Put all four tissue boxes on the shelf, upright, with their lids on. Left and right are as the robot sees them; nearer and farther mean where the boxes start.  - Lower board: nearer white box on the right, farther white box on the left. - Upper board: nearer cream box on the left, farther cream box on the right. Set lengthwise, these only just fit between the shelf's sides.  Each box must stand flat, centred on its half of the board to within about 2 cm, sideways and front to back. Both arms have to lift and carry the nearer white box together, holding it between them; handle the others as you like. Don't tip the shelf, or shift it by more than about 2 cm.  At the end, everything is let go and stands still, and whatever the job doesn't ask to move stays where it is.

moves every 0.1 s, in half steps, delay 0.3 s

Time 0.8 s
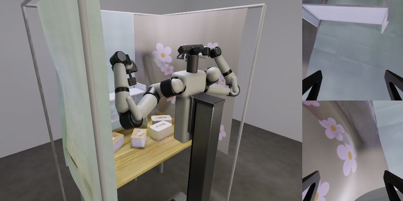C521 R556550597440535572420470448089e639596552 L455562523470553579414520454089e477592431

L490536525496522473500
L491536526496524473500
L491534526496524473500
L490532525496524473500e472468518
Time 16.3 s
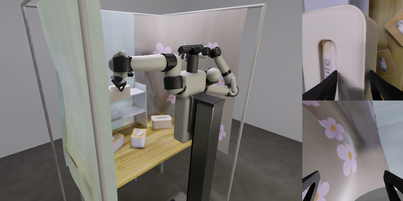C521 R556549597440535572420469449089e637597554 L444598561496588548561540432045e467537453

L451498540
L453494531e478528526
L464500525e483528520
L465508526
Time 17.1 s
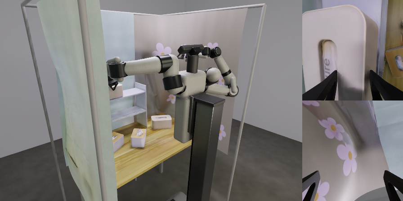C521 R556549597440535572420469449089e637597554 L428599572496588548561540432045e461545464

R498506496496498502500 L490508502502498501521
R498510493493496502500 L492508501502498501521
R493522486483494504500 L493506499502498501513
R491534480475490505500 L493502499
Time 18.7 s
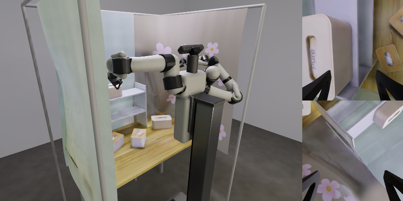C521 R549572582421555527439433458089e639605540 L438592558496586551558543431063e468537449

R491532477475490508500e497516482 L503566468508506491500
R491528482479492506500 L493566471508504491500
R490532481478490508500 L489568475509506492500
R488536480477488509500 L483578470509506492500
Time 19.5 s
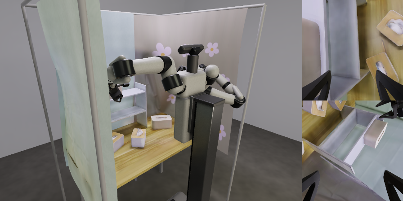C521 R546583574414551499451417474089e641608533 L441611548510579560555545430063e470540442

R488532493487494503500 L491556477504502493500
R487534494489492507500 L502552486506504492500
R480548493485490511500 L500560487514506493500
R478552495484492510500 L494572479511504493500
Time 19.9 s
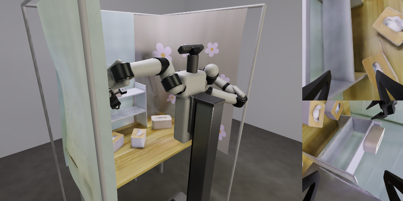C521 R543590572412547490455413481089e643606531 L439621543516575564554547430063e468544443

R475556495485492511500 L505576478509502489500
R472564500487490513500 L509566486515502489500
R473558501488490511500 L507562485513500490500
R474554507490492512500e472542518 L509560486512496492500e488554498
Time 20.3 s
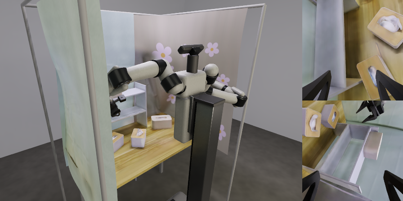C521 R539600571410539479463408489089e643607533 L440634540523569568554549432063e465551445

R471558510491494514500e463554513 L510552491513496490500e491552498
R470556517494496513500 L524558484513496487500
R482530516498498512500 L511546483506496492500
R480536512496498507500e470532509 L515538494509496492500
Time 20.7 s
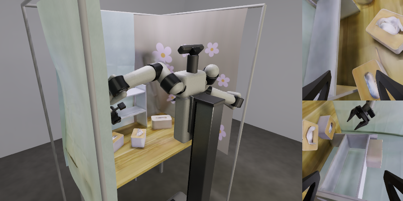C521 R533614569410528468471404496089e640612537 L442644539527560575557553437063e462561446

R473550511494498508500e460540508 L517538496514492493500
R466562516492498506500 L518544494515490492500
R477536515496498507500 L515536492509494492500
R476534514497498503489 L517532496509492492500
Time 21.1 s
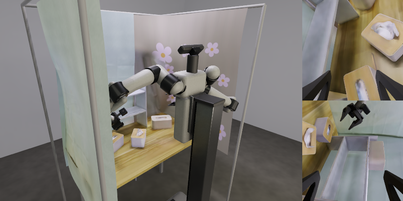C521 R528623571409521464478403499089e634619539 L446652537528552580562554443063e461568447

R469548513494498501489 L520532498515488492500
R461562512493498499495 L524534499516486490500
R474536512 L521534494508490491500
R471532513498500499490 L519530495509490492500
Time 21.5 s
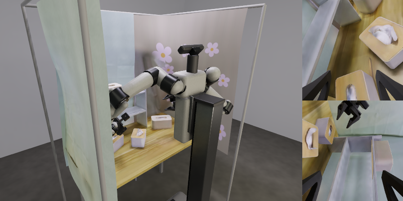C521 R522633573409518461480402503081e626624542 L450658537526543586568555452063e462575447

R464546512498498496490 L521532497514486493500
R457560511496498492495 L528536497515486492500e519558487
R472536508 L524532494509492492500e517548483
R470532511498500493487 L528532492505490494494
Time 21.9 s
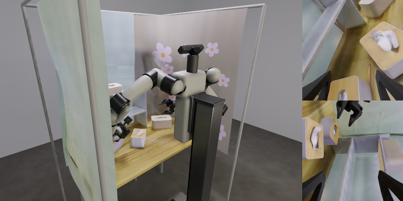C521 R516643574410518459478403505071e618628545 L454662537521534592574555462063e463582447

R460548511497500487487e471498528 L530534491505486497494
R451558512498500483493 L531532497508484496500
R470536514500502490500 L524526496505490497500e523538482
R469536516500502490486 L528532492502490501494e527538473
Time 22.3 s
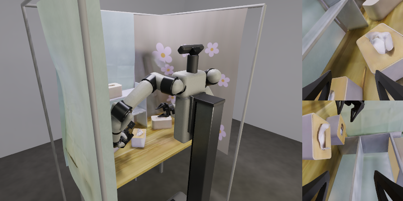C521 R509652575412522457472404507058e611631548 L458668536515527595579555472060e466591445

R460554511498500483486 L531536487498486506494
R450562510499500479493 L534540484498482506491
R467536512500500487500 L524532484499488502494
R466536513500500487486 L529538477495488503488
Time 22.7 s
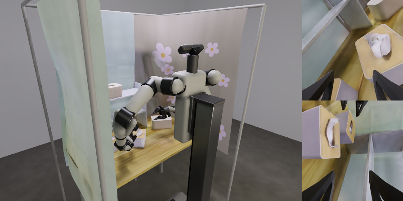C521 R502661577415529457464407507044e604631553 L463672538507523597580557481053e470598442

R460552511500500482486 L531538482491484511488e562544453
R454556509500500482493 L534534484494482511488
R465536510500500490500 L543540479493488502493
R471530510500500490490 L528532482493490502488
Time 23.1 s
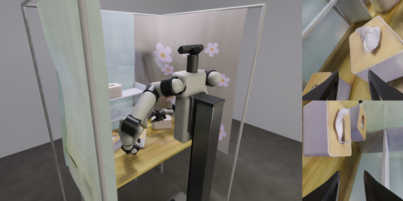C521 R494671579419538456454412508029e596630557 L466677536495524597578562488038e477604436

R472530505500500490490 L512516492496488507488e551528480
R475528502500500490495 L508512496498490509493e555528481
R479524506499502492500 L519520490496492502500
R485520506499502494500 L521526487496494499500
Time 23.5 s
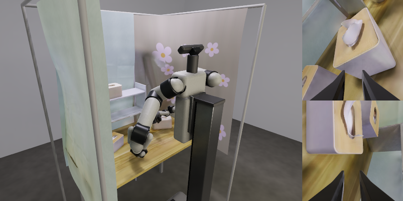C521 R488679580423546455446416507018e586629560 L473683533487528595576565492021e488611430

R487518503501500496500 L509514492497496503500e546520489
R492512501 L505510494e550520487
R493510502500500497500 L506510492497496500495
R493512502 L516514493497496497495
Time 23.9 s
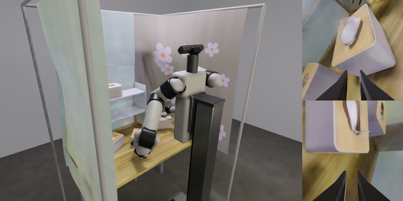C521 R484683581426550455442419507015e581628562 L474685533481528594573568495017e495614427

R492514501500500497500 L511512493497496500500e541516495
R490512502500502497500 L508512494497496503500e546518494
R492508504 L509512492
R497506500 L507510495
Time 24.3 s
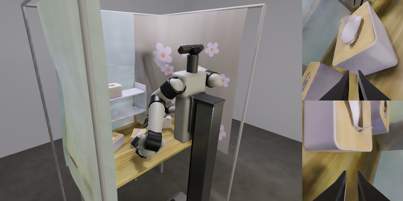C521 R482685582426551456440420508015e578627563 L475685533478528593572569496012e501617426

R500504500 L503506497
R502506501 L501506496
R502506501 L501506496
R502504501 L501506496
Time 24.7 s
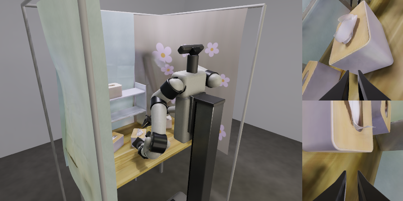C521 R481685581427552455440421508015e575626563 L476686532477529593572569497012e506619426

R502504501 L501506496
R502506501 L501506496
R502506501 L500504497
R502504501 L500504497
R502504501
R502504501
R503504503
R503504503
R498512499500500497500 L497508503
R495520493 L494516508
R484530484 L487530515
R477536478500498500500 L483534527501498498500e531542538
R481528476 L483524530e539540535
R484510479 L490512528
R490504481 L500504526
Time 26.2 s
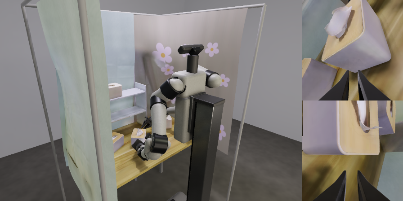C521 R479690579428553455438422507015e572626563 L475692533477531592572569495012e508622428

R498506475 L498498527
R504510477 L503498521e523514514
R505510481 L503502513e527514512
R508510481 L505500509
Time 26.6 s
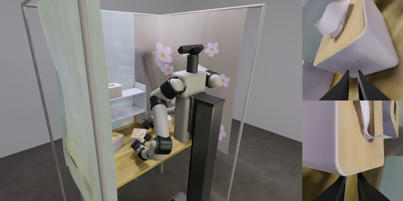C521 R476691576428552455439421506015e569626562 L473694538475530592572569497012e512627434

R509512479 L503498505
R509492479 L503478505
R509476479 L505460504
R507462480 L506438508e515486473
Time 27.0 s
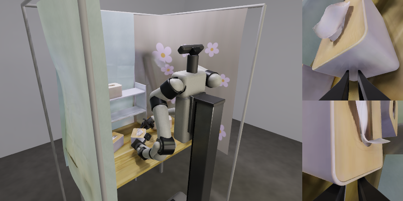C521 R475691576427553457439421507015e571627561 L473694540475530592572569497012e516629435

R505456481 L502434507e510484472
R505470481 L504448508
R507488482 L506464508
R507502482 L505480507
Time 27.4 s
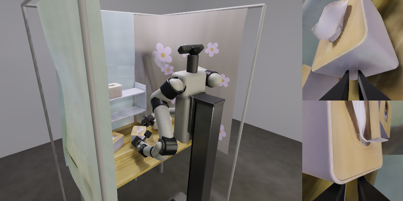C521 R476683576427553457439421507015e576629559 L473688539475532591572569496012e518627432

R504506483 L504484508
R501506483 L502486510
R501506483 L502486510
R501506483 L501486508
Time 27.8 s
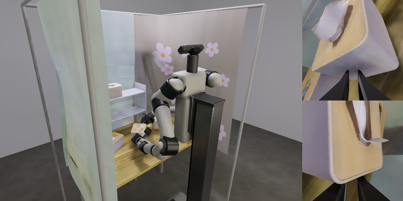C521 R476679576427553457439421507015e579630558 L473683539475532591573569496012e519626429

R501506483 L501486508
R501506483 L502486510
R503506484 L502486510
R503504487 L500484510
R503504487 L500484510
R503504487 L501484511
R502504486 L501484511
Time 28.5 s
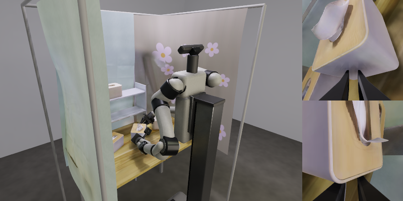C521 R476680575427553457439421507015e580630558 L473684539474532591573569496012e518625429

R500504487 L500484510
R502504488 L501484511
R500504487 L501484511
R500504487 L501484511
R500504487 L501484511
R500502487 L501484511
R502496488497502500500 L497476516504504501500
R503490490497504500500 L495468519503506503500
R507470495499514502500 L487448528502514501500
R507456501499520502500 L483432536502522501500e432476491
R512442505497526500500 L477412543500528503500e414468491
R515436507498532499500 L474402546499532504500
R515428504497534500500 L476398550499534504500
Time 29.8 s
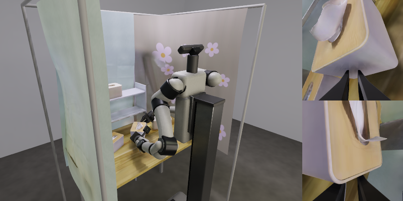C521 R476674577424553463440421512015e585632554 L471680541479534592573568491012e515624428

R513432503496534502500 L480402549499536504500
R509432505497534500500 L486400551499536504500
R503430505500534500500 L486400551499534504500
R494434501499534502500e479514428 L478408549496530507500
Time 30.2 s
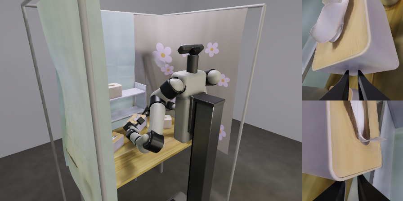C521 R478661580418553481443421524015e593636544 L464667546494538592569568477012e501619427

R485444493497534503500e469510430 L470418545494526511500
R472464500496526502500 L468440548495522509500
R466476513499518502500 L470456555498518506500
R459494531500510500500 L475474562502514501500
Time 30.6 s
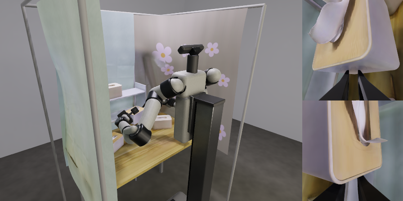C521 R479646584416553507453421540015e592639531 L456650555512544589560568458012e485612433

R453500541 L474480569506512499500
R467502530500500503500 L491478552508508499500
R467498530500502503500 L491474555510508500500
R458504538 L483486564508510499500
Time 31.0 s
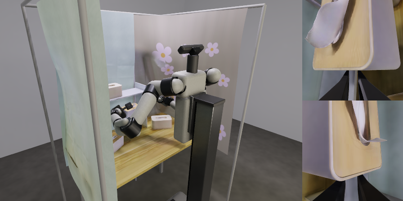C521 R473643589418554517459422546015e585640527 L446648564518550584553567449012e475609443

R466504532 L492484553507508498500
R468496533502500504500 L492474556508508499500
R462504536502502504500 L486486561508510499500
R467514527 L491496552507508498500
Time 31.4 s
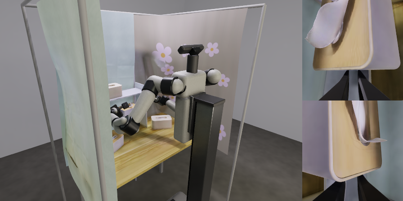C521 R467645597418555519459422548015e578639533 L440650572520550584552567447012e472612454

R479510516 L505494541508506499500
R486510504 L515498526506506499500
R493510496 L520502517504506498500
R497506495 L524502512504504498509
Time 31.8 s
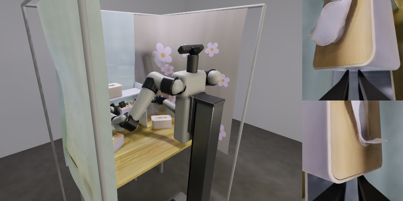C521 R462647604418553521461421548015e573637538 L434651579522549584551568447012e470613465

R501504496 L524498512504504498509
R520504498 L524496512504504498518
R537504502 L524496512504504498514
R556506486 L524498512503504497519
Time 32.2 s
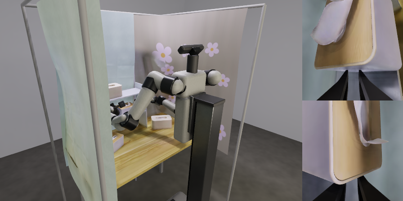C521 R462648605418552522462421547015e573637539 L433650581522548585550569448017e470613467

R564506473 L521500509501504498513
R559510473 L514498509501502498507
R557512475 L524498518
R561506473 L535498529
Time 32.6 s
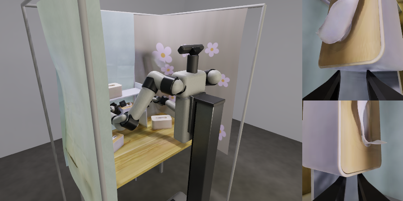C521 R468647602416551520462420547015e578639536 L436650582523547585550569448039e470613468

R558508483502504494500 L549498538e518522515
R546514491502504491500 L549498541e520524517
R537510502502506491500 L548498540
R536508509504506493500 L542498534
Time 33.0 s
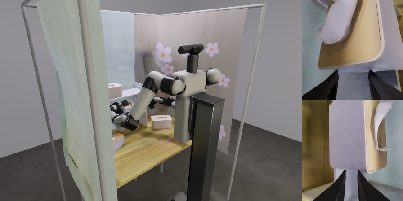C521 R477646596416551519463420547015e586640529 L439650585524547585549569447042e471614468

R535510508504506493500 L526496519
R538512508502506491500 L511494506
R533508507502506491500 L485496474
R529508511504506493500 L468492450
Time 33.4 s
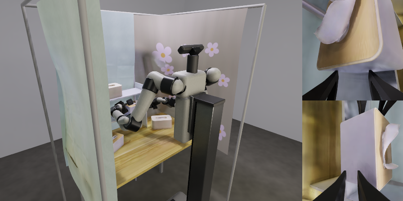C521 R484647593418553520461421547015e591640524 L448650593525547585549569447042e474618471

R519508511504504495500 L470498457
R517508511502504494500 L480498455
R512506510 L488494446
R512504510 L478500432e504496451
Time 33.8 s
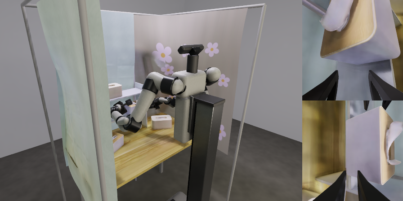C521 R489647592420555522459422547015e594640522 L445649588524547585550569448042e474617468

R511506512 L482502449e505498465
R511506512 L498502462
R510506513 L498498465
R510506513 L488498464
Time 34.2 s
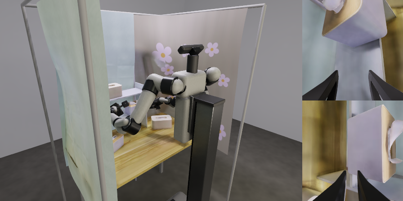C521 R489647592420556522459422547015e595640521 L440648577523546586550570449042e474616460

R510506513 L493498471
R509506510 L498498477
R509506510 L498498483
R506504508 L500496490
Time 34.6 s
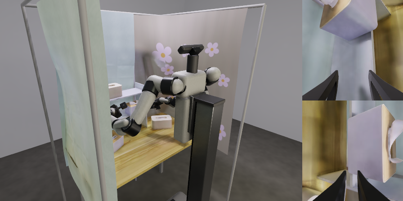C521 R490647592420556522459422547015e595640521 L439649571524546585550569448042e474615456

R506504508e494502492 L500496490
R506504508e494502492 L499496489
R505502509 L499496486
R504500508 L499496486
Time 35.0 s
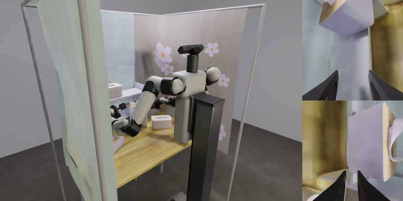C521 R490648592421557522458423548015e595640521 L437649568524547585550569448042e474614454

R504500508 L500498490
R504500508 L503496497
R504500508 L503494500
R503500505 L503496500
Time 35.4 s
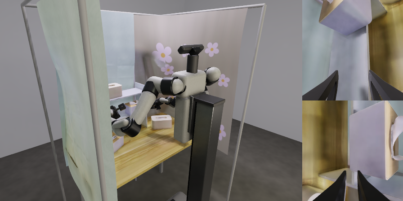C521 R491648593421557523458423548015e594640521 L437649565524547585550569448042e474614452

L503496500
L503496500
L503496500
L503496500
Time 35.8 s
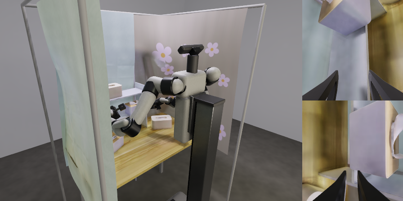C521 R491649593422557523458423548015e594640521 L437649565524547585550569448043e474613452

L503496500
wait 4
R493502496 L500498497498498499500
R485504493 L500500497497496497500
R464508483500502500500 L499504492489488494500
R447510477 L500506484485482490500
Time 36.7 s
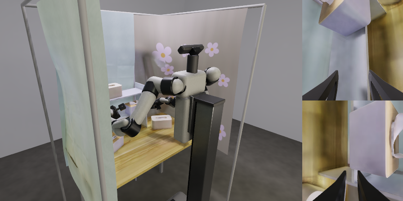C521 R491649594422558524458423548015e594640521 L437648565524546585550569448043e474613451

R437510476500502500500 L505508478482480487500
R434510482501504498500 L505514475479476485500
R456502490 L506514484486486491500
R468498510 L506516484485486493500
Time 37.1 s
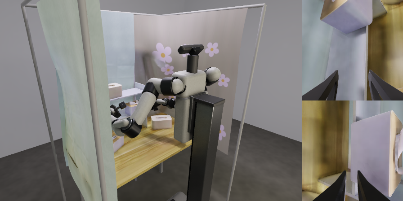C521 R485650590423559524456423547015e591640520 L437647564520549585556565449043e475612448

R465500526 L502518478479478491500
R458500538 L508522478475476492500
R463496545 L508528478474476497500
R465492549 L508532478472476500500
